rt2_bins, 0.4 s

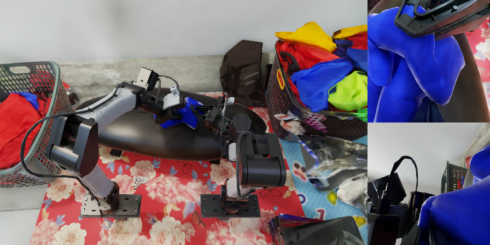R 292 -85 390, 56 83 9, 15 1 -99, 9. L 285 -34 346, 2 -77 -64, -100 -4 2, 0. Camera -190 -48 1046, 54 0 -84, 0 -100 0

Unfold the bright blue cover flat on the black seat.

0 126 100 126 124 129 122 255 128 128 128 127 128 128 255
